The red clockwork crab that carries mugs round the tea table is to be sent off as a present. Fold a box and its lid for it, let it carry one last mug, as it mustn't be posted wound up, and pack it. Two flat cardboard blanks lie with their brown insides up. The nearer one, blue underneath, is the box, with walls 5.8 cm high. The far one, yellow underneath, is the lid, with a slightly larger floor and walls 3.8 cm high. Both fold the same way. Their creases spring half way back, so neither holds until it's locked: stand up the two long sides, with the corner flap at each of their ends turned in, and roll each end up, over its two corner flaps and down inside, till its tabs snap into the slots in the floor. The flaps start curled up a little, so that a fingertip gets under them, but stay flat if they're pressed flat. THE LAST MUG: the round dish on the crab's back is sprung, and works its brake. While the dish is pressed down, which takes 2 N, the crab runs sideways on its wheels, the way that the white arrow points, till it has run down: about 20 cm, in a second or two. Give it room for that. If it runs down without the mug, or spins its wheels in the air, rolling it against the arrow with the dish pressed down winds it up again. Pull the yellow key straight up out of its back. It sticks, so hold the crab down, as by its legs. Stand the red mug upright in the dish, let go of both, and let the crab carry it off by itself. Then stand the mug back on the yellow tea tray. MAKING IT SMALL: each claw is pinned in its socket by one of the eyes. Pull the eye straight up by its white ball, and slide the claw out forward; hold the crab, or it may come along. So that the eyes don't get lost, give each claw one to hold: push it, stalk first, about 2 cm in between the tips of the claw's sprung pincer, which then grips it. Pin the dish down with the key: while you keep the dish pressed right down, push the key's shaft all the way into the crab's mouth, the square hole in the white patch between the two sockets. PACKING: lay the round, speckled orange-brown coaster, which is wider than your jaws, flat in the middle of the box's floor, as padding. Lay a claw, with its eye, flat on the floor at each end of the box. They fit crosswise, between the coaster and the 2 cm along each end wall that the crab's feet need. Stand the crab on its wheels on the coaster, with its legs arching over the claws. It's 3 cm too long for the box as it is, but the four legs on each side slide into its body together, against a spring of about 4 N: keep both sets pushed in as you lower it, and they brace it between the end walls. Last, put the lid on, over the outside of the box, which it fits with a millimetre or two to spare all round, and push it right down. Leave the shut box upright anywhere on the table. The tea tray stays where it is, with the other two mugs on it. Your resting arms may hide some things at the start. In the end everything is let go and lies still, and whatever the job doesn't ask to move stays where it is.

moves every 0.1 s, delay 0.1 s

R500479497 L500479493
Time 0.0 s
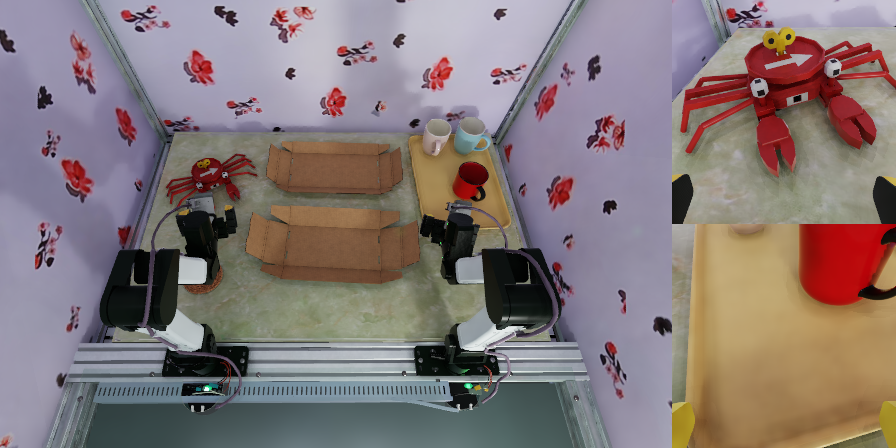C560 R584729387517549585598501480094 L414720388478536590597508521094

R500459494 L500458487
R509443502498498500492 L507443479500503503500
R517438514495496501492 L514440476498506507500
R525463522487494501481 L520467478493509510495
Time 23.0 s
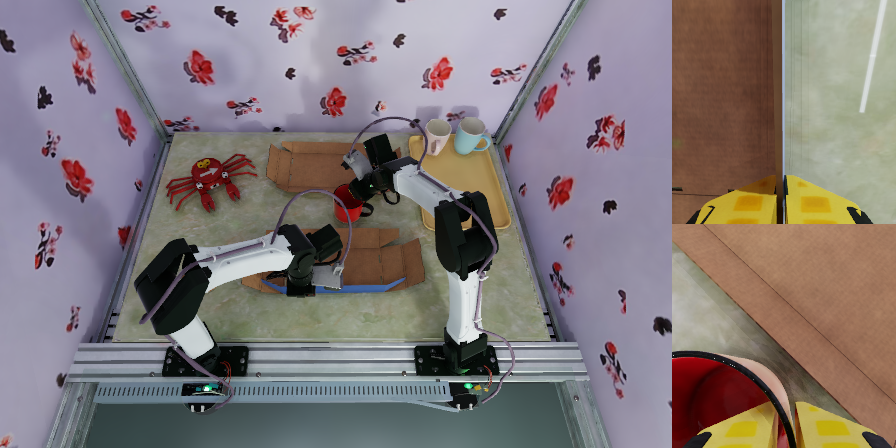C560 R518722408461584538572502569009 L483729335500600503504503400003

R502498502 L497514497
R502498501 L497514497
R502498501 L497514497
R502498501 L497514497
R502498501 L497514497
R502498501 L497514497
R502498501 L497514497
R502498493 L497514497
R502498485 L497514497
R503496478 L497514497
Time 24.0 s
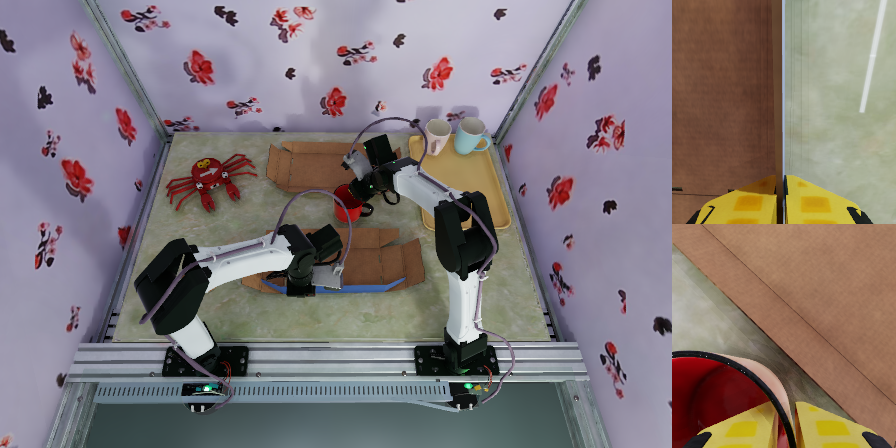C560 R518723408461584539572502569009 L483729335500600503504503400003

R503491474 L497514497498501502500
R502491470 L497514497
R500490468 L497514497
R498490468 L497514497
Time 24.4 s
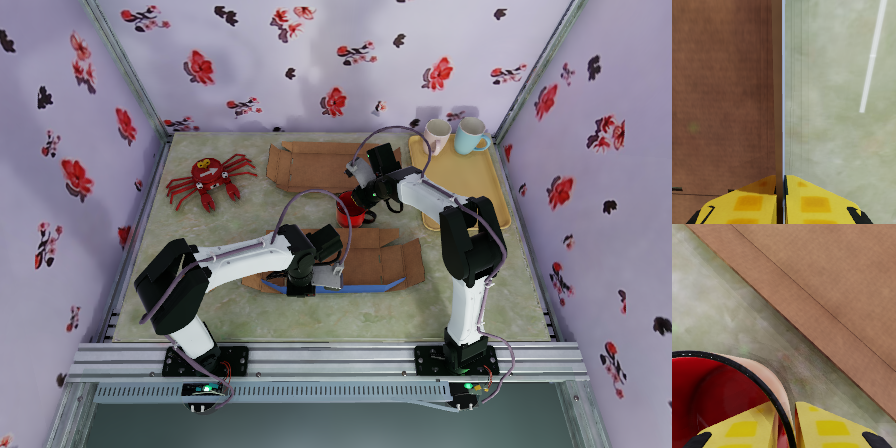C560 R520724402462583540573500569009 L483729335500600503504503400003

R498490466 L497514497
R498492460497499500492 L497514497
R496495457495498500492 L497514497
R495499459492497500492 L497514497
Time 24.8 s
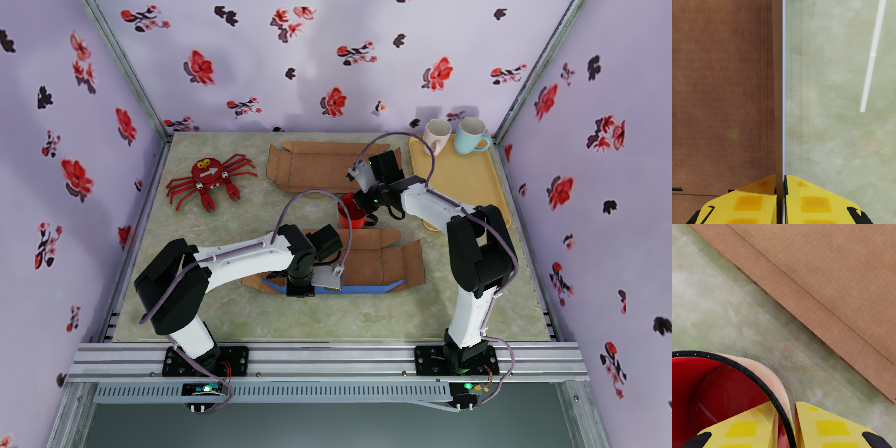C560 R521721399463580547575496566009 L483729335500600502503502400003

R494506459490496499492 L497514497
R496510461490496499493 L497514497
R498510462490497499493 L497514497
R498506469492497500493 L497514497
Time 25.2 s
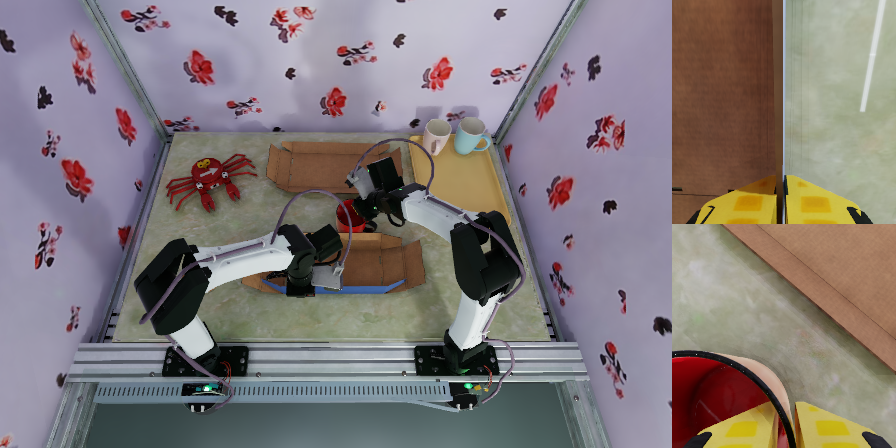C560 R520722393463581546574496567008 L483729335500600502503502400003

R497502477494498501493 L497514497
R497504480495497501493 L497514497
R497507481495497500493 L497514497
R497507481495497500493 L497514497
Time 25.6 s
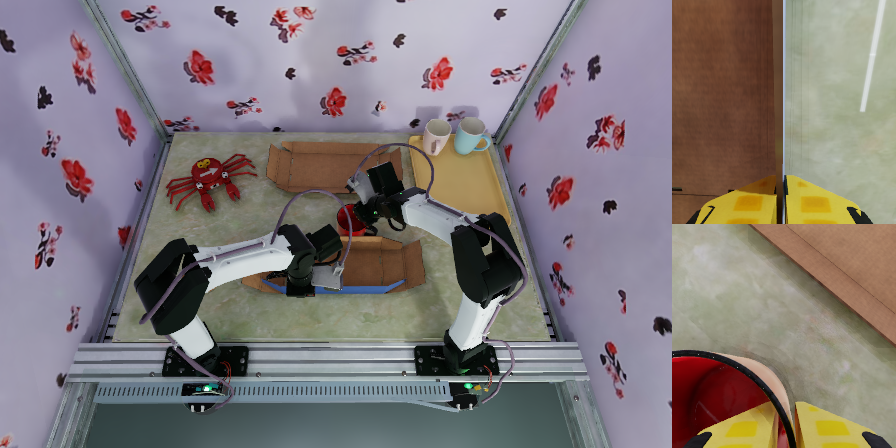C560 R521723391463581545575497567008 L483729335500600502503502400003

R496507481495497500493 L497514497
R497507481494497500493 L497514497
R497507481494497500493 L497514497
R496507481494497500493 L497514497
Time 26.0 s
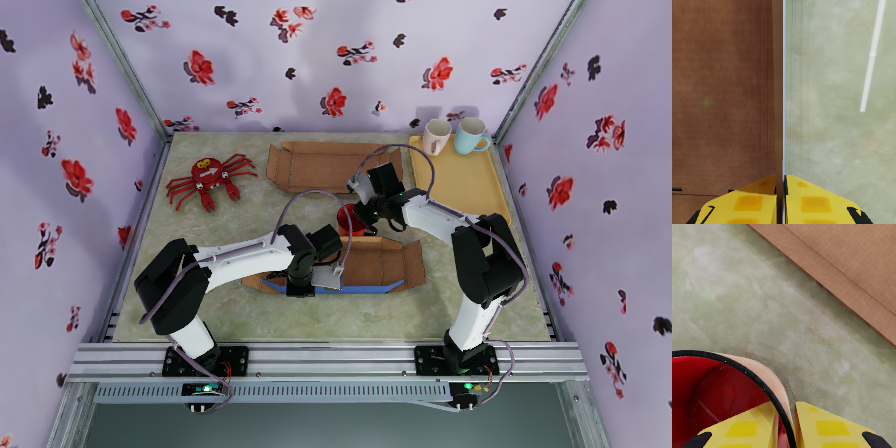C560 R521723391463581545575497566008 L483729335500600502503502400003

R496508481494497500493 L497514497
R496507481494497500493 L497514497
R496507481494497499493 L497514497
R497507481494497499493 L497514497
R497507481494497499493 L497514497
R497507481494497499493 L497514497
R496507481494497499493 L497514497
R496507481494497499493 L497514497
R497507482494497499493 L497514497
R498507483494497499493 L497514497
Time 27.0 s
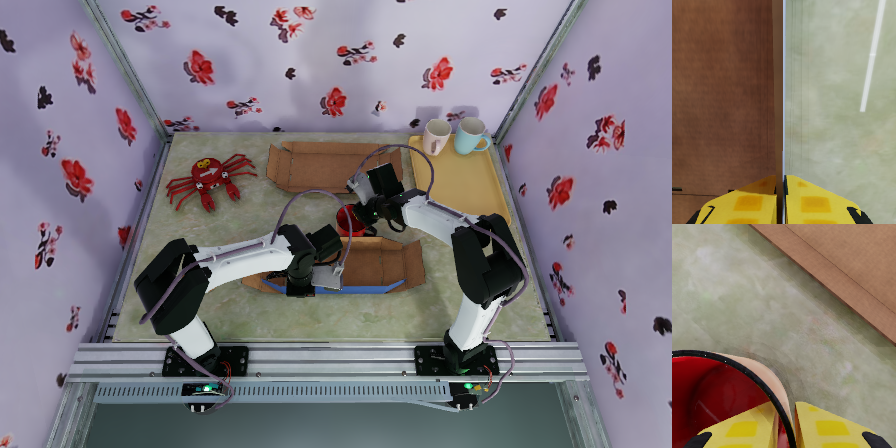C560 R520723391462581545574497567008 L483729335500600502503502400003

R499507483494497499493 L497514497
R499507483494497499493 L496514497
R499507483494497499493 L497514497
R499507483494497499493 L497514497
R499507483494497499493 L497514497
R499507484494497499493 L497514497
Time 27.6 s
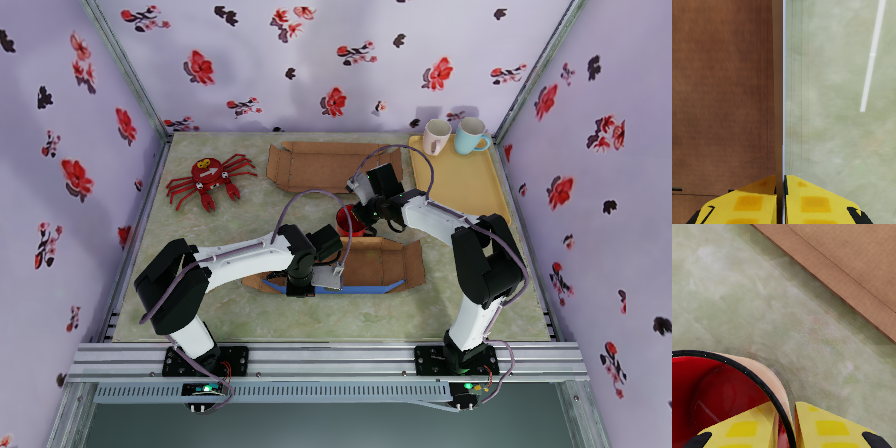C560 R520723390462581545574497567008 L483729335500600502503502400003

R499507486494498499493 L497514497
R500506489495498499493 L497514497
R501505491496499499493 L497514497
R501505491496499499493 L497514497
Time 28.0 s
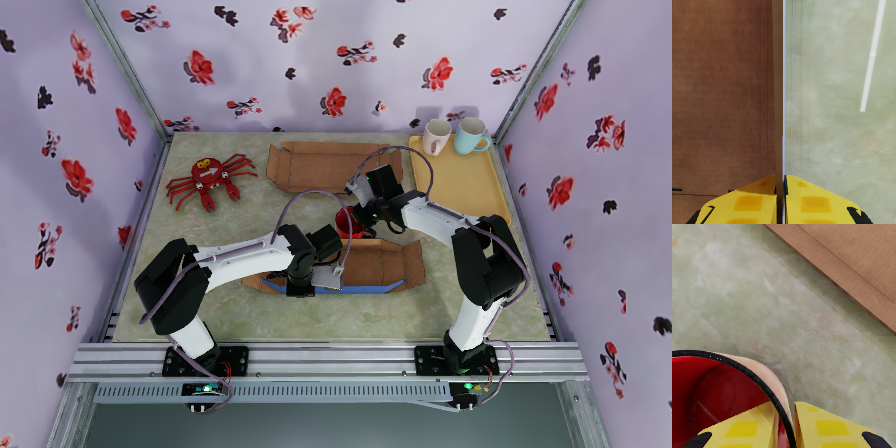C560 R520723389461581544574498568008 L483729335500600502503502400003

R501505491496499499493 L497514497
R501506491495499499493 L497514497
R501506491495499499493 L497514497
R501505491496499499493 L497514497
R501505492496499499493 L497514497
R501505492496499499493 L497514497
R501505493496499499493 L497514497
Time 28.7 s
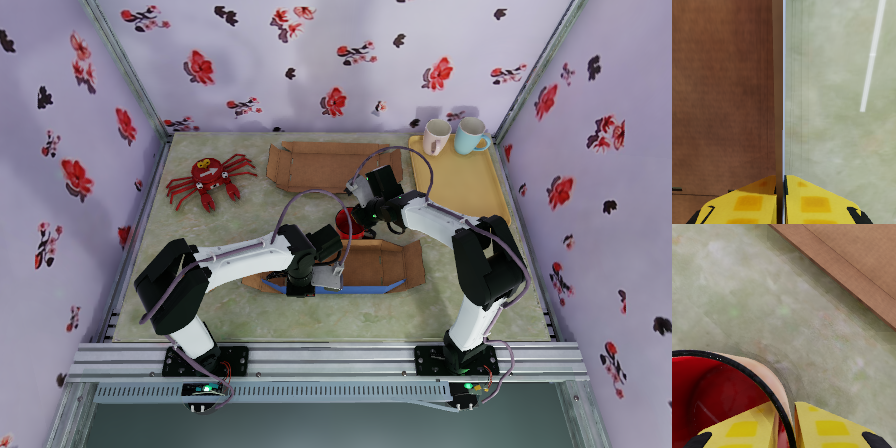C560 R519723388461581544573498568008 L483729335500600502503502400003

R501505493496499499493 L497514497
R501505493496499499493 L497514497
R501505493496499499493 L497514497
R501505493496499499493 L497514497
R501505493496499499493 L497514497
R502505494497500499493 L497514497
R502504495 L497514497
R502504497 L497514497
